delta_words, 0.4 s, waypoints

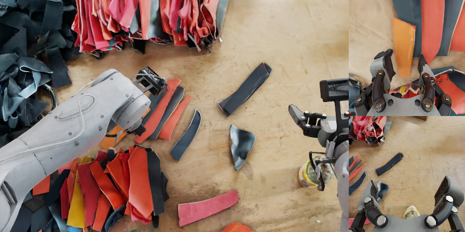R 297 821 260, -10 57 81, 99 2 12, 121. L -111 1009 265, -3 100 7, 74 7 -67, 48. Camera 1025, 0 96 27, 100 0 0

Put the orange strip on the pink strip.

L left 3 down 6 away 1 tipaway 0 close 7
